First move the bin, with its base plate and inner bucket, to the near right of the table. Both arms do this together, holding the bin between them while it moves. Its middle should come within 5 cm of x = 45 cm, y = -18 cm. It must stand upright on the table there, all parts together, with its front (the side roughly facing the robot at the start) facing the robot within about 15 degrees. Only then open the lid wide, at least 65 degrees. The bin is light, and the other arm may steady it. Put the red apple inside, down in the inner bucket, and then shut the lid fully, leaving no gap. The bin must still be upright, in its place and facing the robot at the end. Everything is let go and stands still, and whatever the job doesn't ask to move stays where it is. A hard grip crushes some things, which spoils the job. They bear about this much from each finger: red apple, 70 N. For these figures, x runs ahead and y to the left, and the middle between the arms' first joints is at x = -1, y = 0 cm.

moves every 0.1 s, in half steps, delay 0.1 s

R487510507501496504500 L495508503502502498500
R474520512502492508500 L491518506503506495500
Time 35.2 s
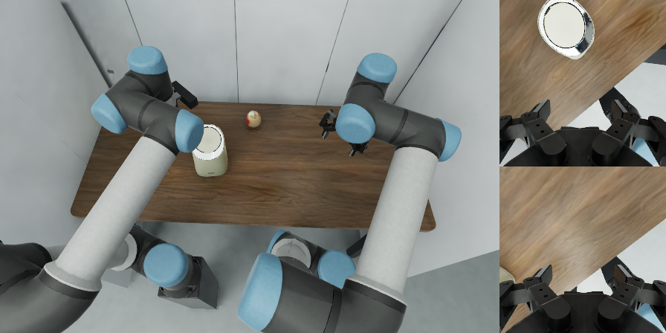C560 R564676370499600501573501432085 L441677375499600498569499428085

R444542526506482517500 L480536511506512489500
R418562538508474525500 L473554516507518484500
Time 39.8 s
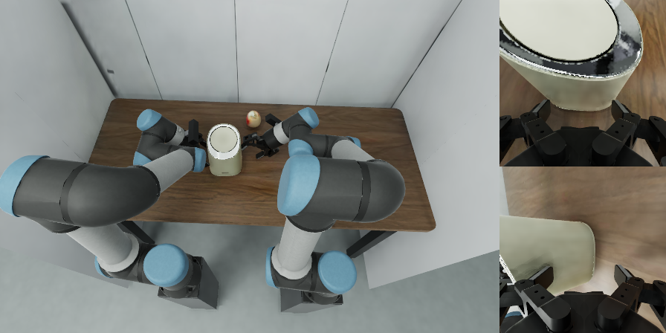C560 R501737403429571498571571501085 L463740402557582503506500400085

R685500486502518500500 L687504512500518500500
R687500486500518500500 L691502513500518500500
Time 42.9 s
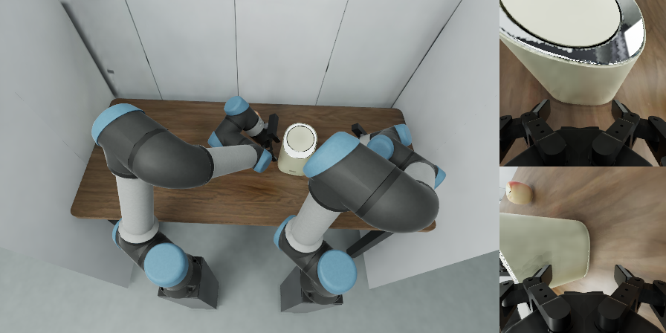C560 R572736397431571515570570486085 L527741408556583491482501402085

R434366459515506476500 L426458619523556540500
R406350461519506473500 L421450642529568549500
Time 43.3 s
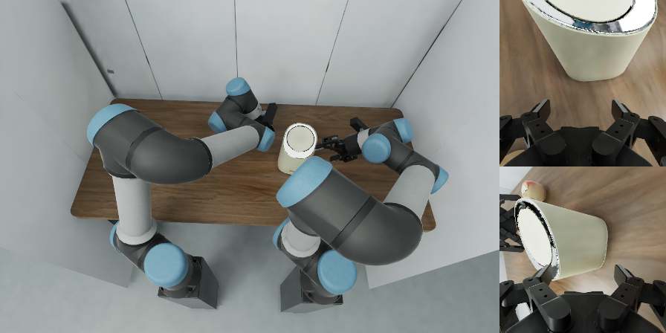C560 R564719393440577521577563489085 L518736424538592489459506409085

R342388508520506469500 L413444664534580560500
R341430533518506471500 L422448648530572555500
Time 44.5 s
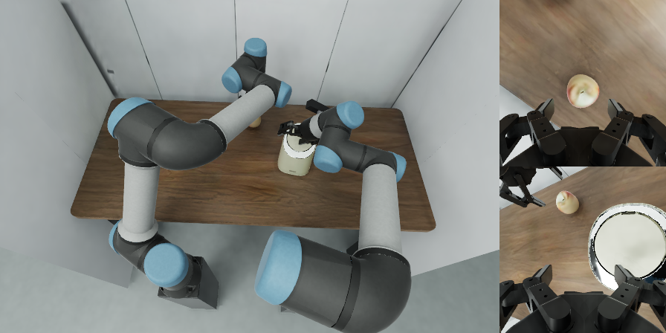C560 R533707400456584534587548493085 L504726452500600500421501439075

L498502500
hold
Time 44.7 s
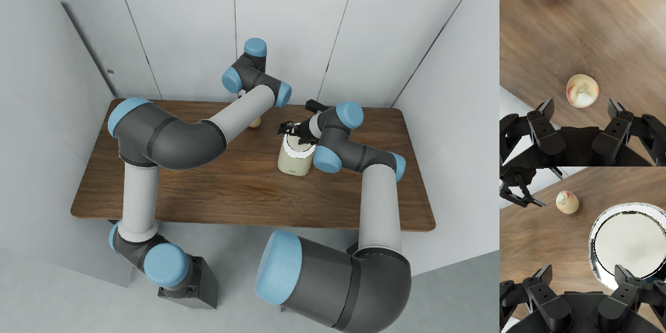C560 R533707400456584534587548493085 L504726452500600500420500439075

hold
hold
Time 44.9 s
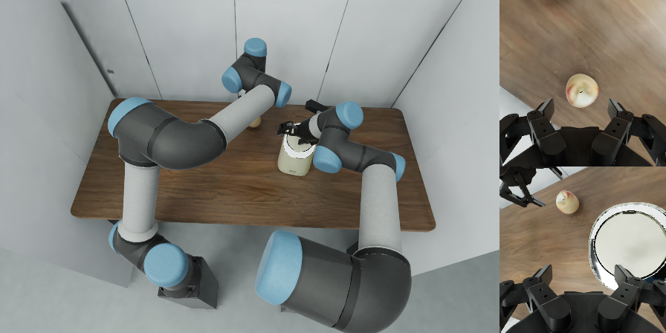C560 R533707400456584533587548492085 L504726452500600500420500439075

hold
R500512500 L500516498
R498526500 L500534498
R498542500 L498558498
R498552500 L497578497
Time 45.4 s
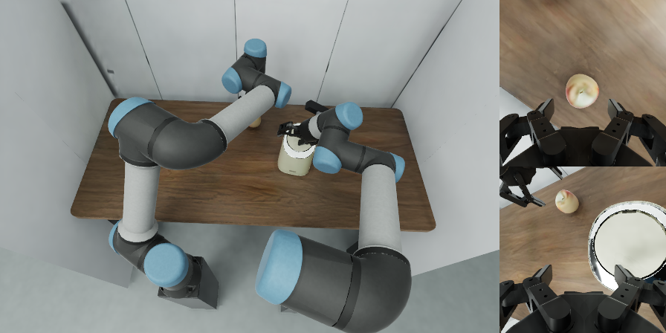C560 R533709400456584533587548492085 L504728452500600500420500439075

R498554500 L497582497
R498552500 L497580497
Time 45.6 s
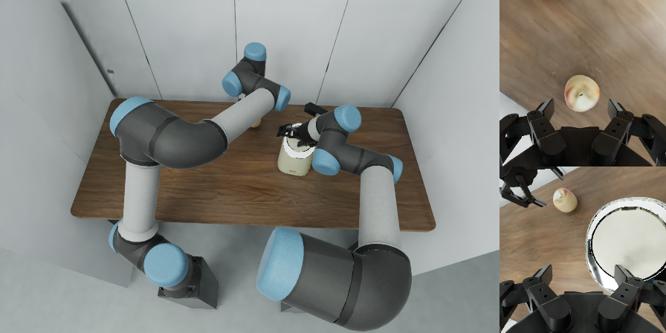C560 R533713400456584533587548492085 L504733452500600500421500439075

R500538500 L499558496
R500526500 L500536498
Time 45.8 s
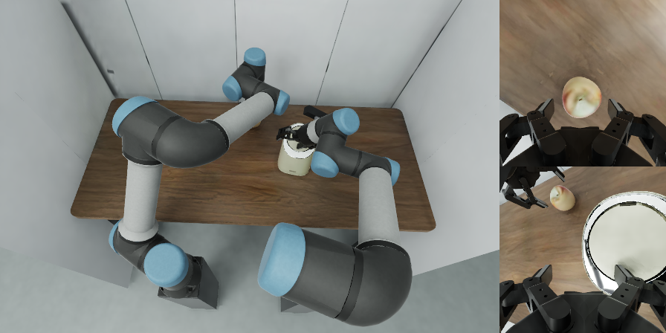C560 R533715400456584534587548493085 L504736452500600500421500439075

R500500498 L500514498500500500460
R499476496 L500498498500500500460
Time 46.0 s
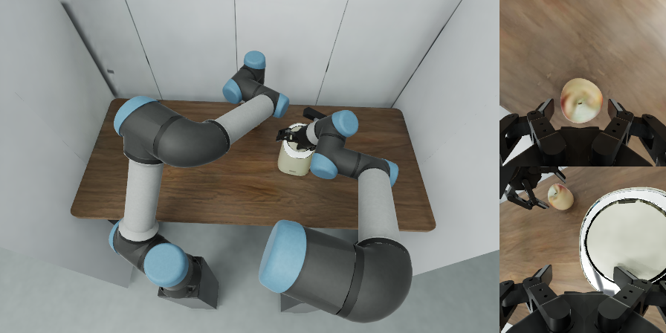C560 R533717400456584534587548493085 L504739452500600500421500439075

R505446478 L500488498500500500460
R514420462 L500482498
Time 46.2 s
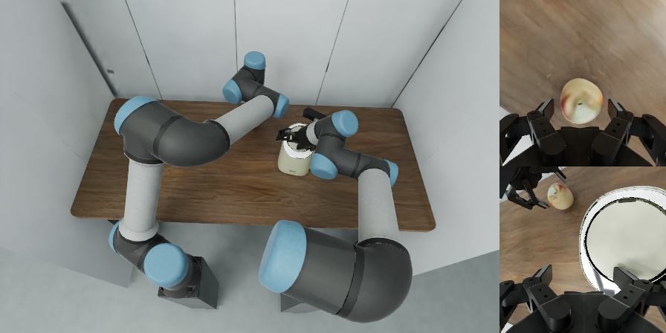C560 R533715400456584533587549492085 L503739452500600500421500439063

R533400434 L500474498500500500460
R550390411 L500468498500500500460
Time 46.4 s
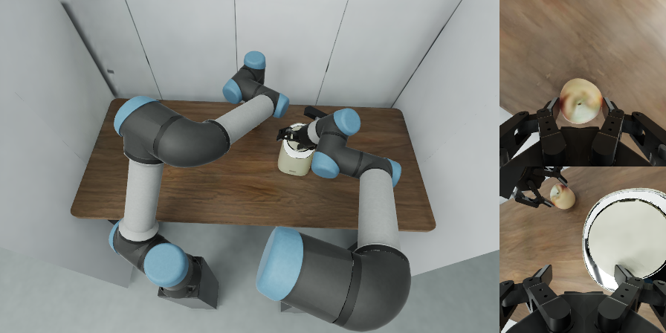C560 R533712398456584533587549492085 L503738452500600500421500439059

R585390412 L502454498500500500460
R615396418 L503442495500500500460
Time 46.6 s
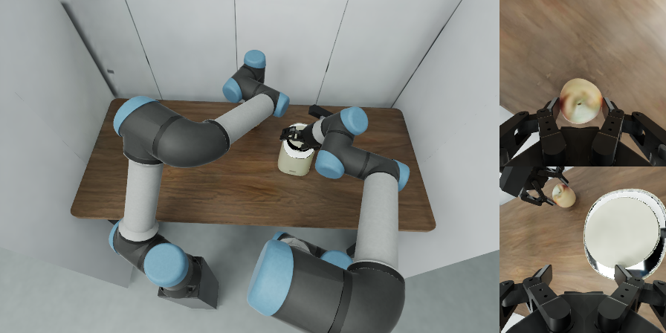C560 R537704392456584533587549492085 L503737452500600499421499439059

R646408446 L510424469504510499490
R670420471 L518410443506520501490
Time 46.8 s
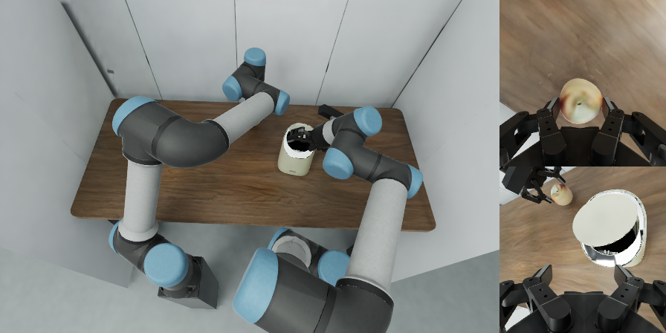C560 R545699387456584533587548492085 L503734451499600499420499439059

R678432516 L532394401511536502490
R679442553 L541386368515548503490
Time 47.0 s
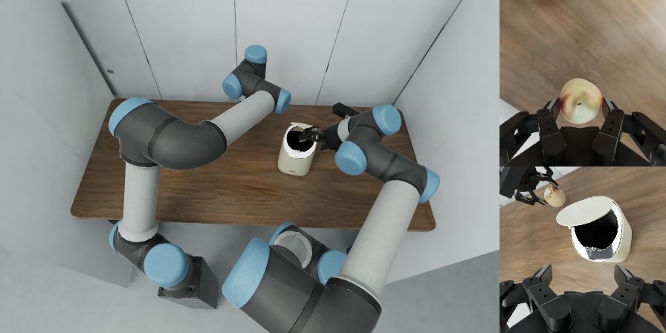C560 R555694386456584533587548492085 L505728448499600501418500443059

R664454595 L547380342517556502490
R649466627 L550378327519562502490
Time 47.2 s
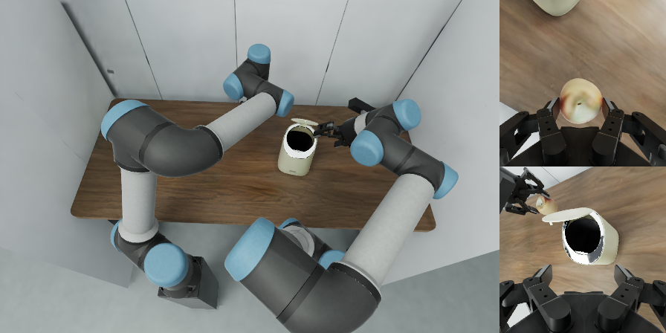C560 R565691390456584533587549492085 L507721440499600504412501452056

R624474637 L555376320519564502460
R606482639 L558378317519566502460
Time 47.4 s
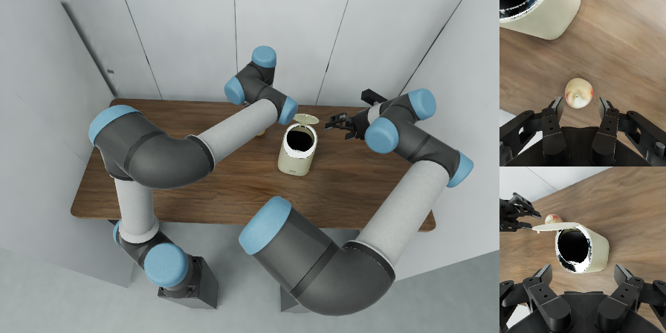C560 R572689396456584533587549492085 L510715432499600507408502461047

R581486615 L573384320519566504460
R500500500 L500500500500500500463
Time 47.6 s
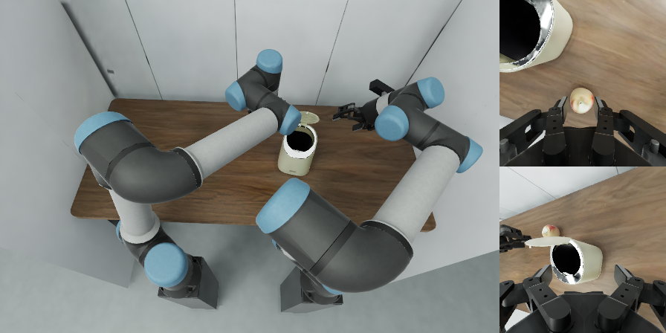C560 R580688406456584533587549492085 L514706419500599512403503477031

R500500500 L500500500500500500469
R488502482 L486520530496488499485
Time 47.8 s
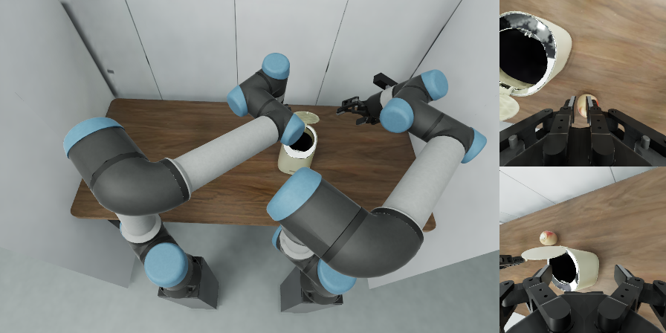C560 R580688407456584533587549492085 L516705417500599513402503480005

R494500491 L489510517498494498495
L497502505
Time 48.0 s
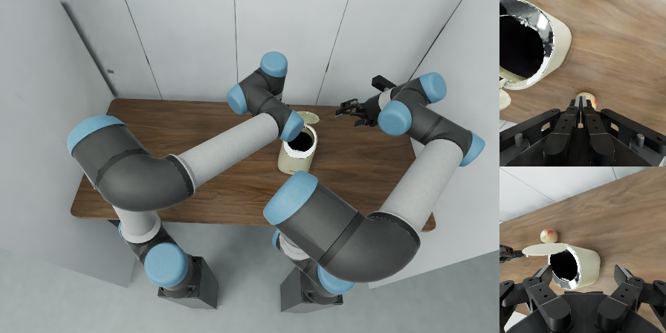C560 R580689406456584533587549492085 L515706418500599512403502478001

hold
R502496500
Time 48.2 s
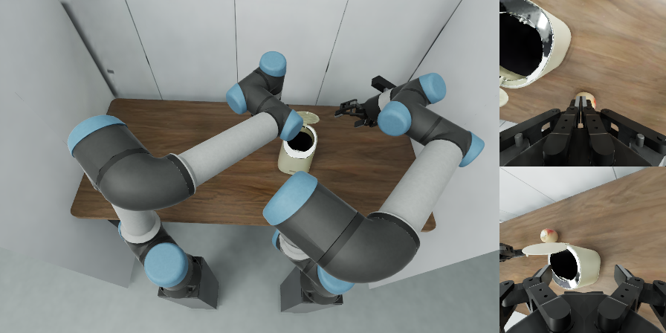C560 R580688406456584533587549493085 L515706419500599512403503478001

R502496500
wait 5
R510498516 L495506507500502500514
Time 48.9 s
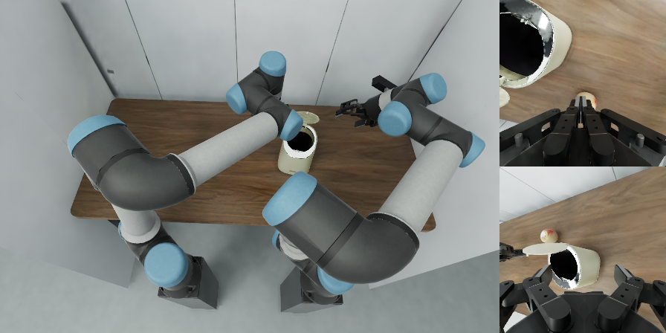C560 R580688406456584533587548493085 L515706419500599512403503478001

R519494531 L495514515498504500505
R528492545 L490528531496510501519
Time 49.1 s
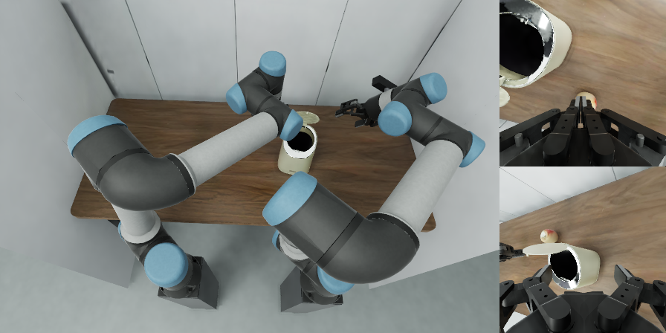C560 R580688406456584534587548493085 L515706419501599512403503478001

R533492556 L485542544492514502519
R526494545 L481556562490520502528
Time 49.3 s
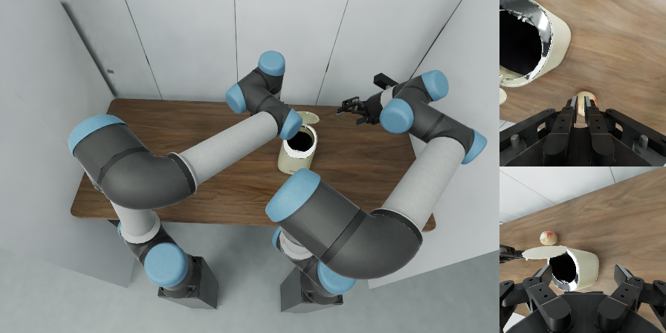C560 R582687409457584534587548493085 L514708421501599511402503480009

R518498535 L477568575488524503530
R511500520 L476576585488528503540
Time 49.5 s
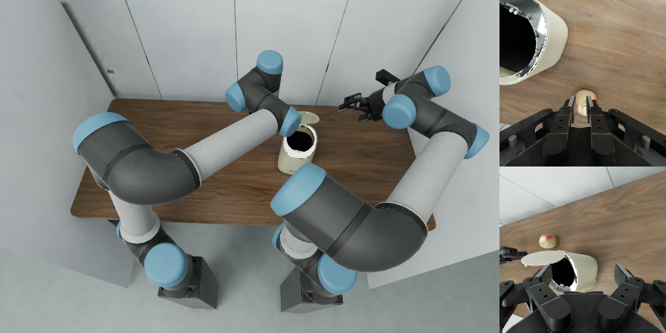C560 R584687412457584534587548493085 L513711425501600509401502484020

R505502511 L475580590486530501537
R502502508 L476578585486528501526
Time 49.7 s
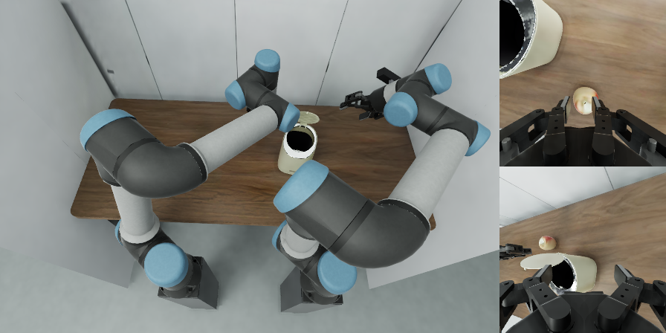C560 R584687413457584534587548493085 L512715428500600507401501489035

R499502504 L477572581488526501519
R499502504 L480560566490522502527
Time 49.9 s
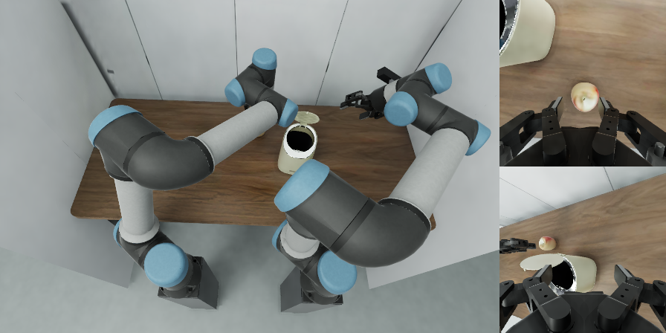C560 R585687413457584534587548493085 L510719434501600504400501495053

L485548552492518502520
L489532533494512501520
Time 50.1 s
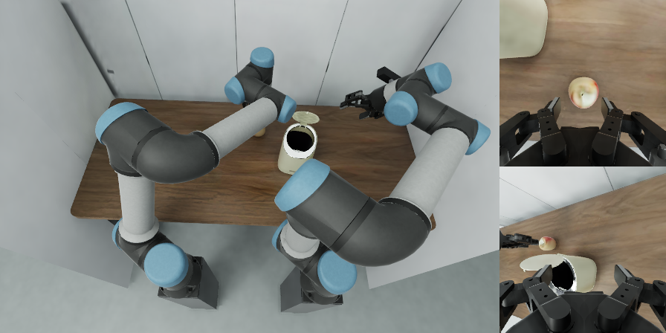C560 R585687413456584534587548493085 L509723438501600502400501500057

L494520520496506501519
L496512511498504500508
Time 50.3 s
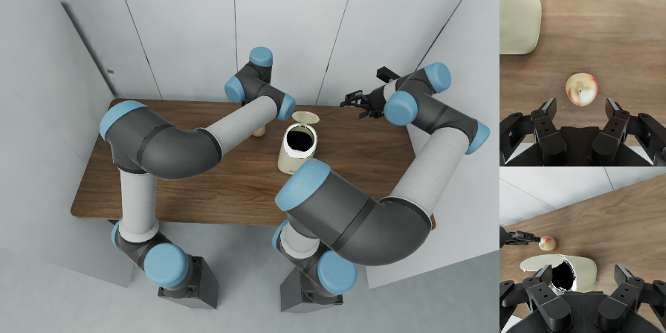C560 R585687414456584533587549492085 L508725441500600500400500503077

L497508505
L498506502
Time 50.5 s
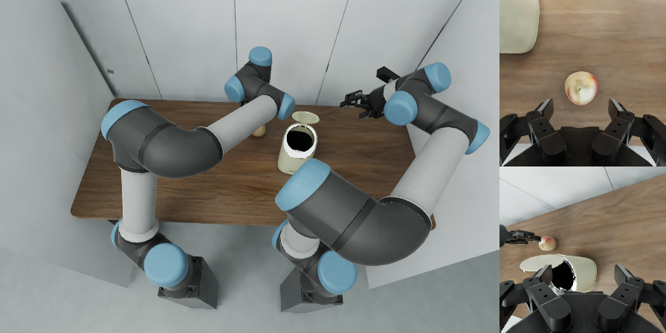C560 R585687414456584533587549492085 L508726441501600500400501504077

L498504502
hold
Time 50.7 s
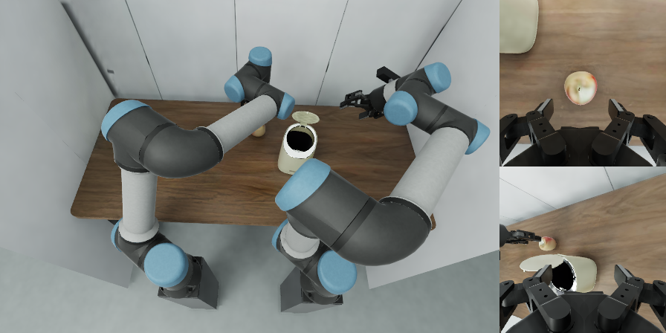C560 R585687414456584533587549492085 L508726441500600500400500504077

hold
hold
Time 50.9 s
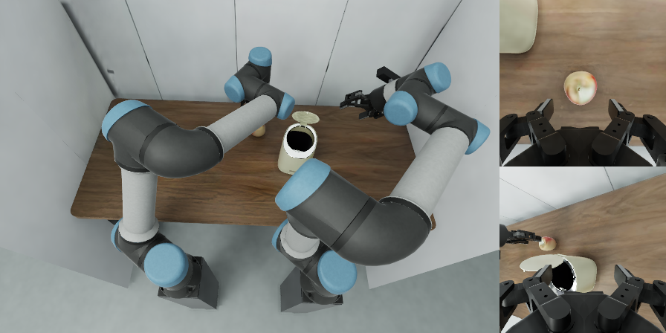C560 R585687414456584533587549492085 L508726441500600500400500504077

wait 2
L501518494
L501536487
L503560485
